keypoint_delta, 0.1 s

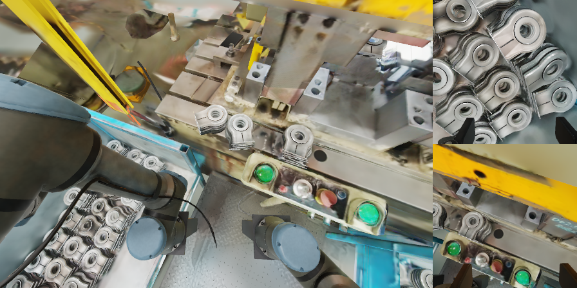R 453 42 65, 1 88 47, 100 0 -2, 87. L -637 715 220, -9 99 15, -62 -17 77, 82. Camera 1055, -2 91 41, 100 2 0

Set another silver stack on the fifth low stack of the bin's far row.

R500500500495500500504500500 L608442531534496523482502504
